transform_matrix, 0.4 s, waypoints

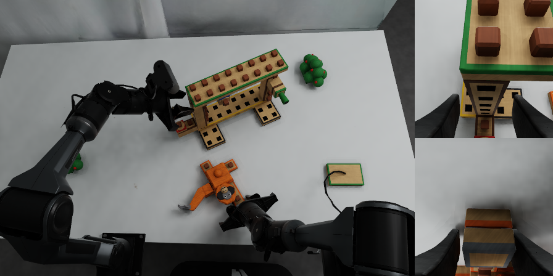R 134 -31 16, 43 24 -87, -49 87 -1, 45. L 366 118 194, 30 -64 -70, -91 -42 0, 46. Camera -2 -2 869, 37 8 -93, 2 -100 -8
right matrix: -0.757 -0.488 0.434 0.134 -0.427 0.873 0.236 -0.031 -0.494 -0.006 -0.869 0.016; gripper: 0.045
left matrix: 0.297 -0.907 0.298 0.366 -0.639 -0.420 -0.644 0.118 0.710 0.001 -0.704 0.194; gripper: 0.046

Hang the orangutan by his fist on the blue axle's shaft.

right matrix: -0.760 -0.482 0.435 0.136 -0.420 0.876 0.238 -0.029 -0.496 -0.002 -0.868 0.018; gripper: 0.046
left matrix: 0.297 -0.908 0.296 0.365 -0.643 -0.419 -0.641 0.118 0.706 0.000 -0.708 0.193; gripper: 0.045
